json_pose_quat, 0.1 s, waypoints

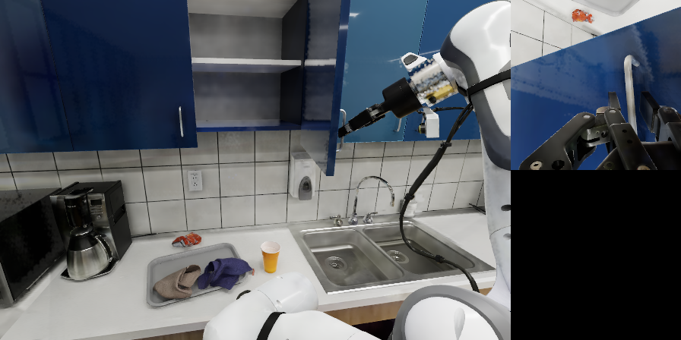R 192 -239 673, 59 58 -57, -70 71 0, 27. Camera -364 86 751, 94 -17 -28, -18 -98 0
{"arm": {"position": [0.192, -0.239, 0.673], "rotation": [0.429, -0.334, 0.820, 0.176], "gripper": 0.027}}

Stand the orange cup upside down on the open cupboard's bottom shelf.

{"arm": {"position": [0.189, -0.243, 0.675], "rotation": [0.430, -0.335, 0.820, 0.173], "gripper": 0.026}}
